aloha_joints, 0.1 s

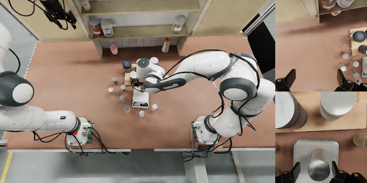R joints 35 23 25 -115 -13 136 69, 308 -8 124, 2 0 -100, -2 -100 0, 65. L joints 3 -3 -13 -85 -1 83 -1, 523 439 533, 2 -3 -100, -15 -99 2, 85. Camera -92 24 1048, 36 1 -93, -1 -100 -1
[0.059, -0.050, -0.225, -1.487, -0.025, 1.452, -0.019, 1.00, 0.612, 0.395, 0.430, -2.011, -0.226, 2.370, 1.210, 0.76]

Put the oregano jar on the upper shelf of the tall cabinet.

[0.059, -0.050, -0.225, -1.487, -0.025, 1.452, -0.019, 1.00, 0.707, 0.268, 0.407, -2.059, -0.370, 2.331, 1.500, 0.77]
